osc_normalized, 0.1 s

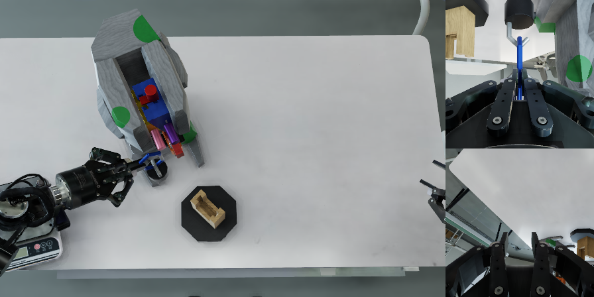R 362 -376 268, 55 39 -74, -80 50 -33, 39. L 390 201 175, 45 -75 -48, 86 51 1, 8. Camera 141 18 1183, 28 1 -96, 2 -100 0

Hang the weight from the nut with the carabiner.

[0.000, 0.000, 0.000, 0.000, 0.000, 0.000, 0.09, 0.003, -0.009, 0.000, 0.000, 0.000, 0.000, 1.00]
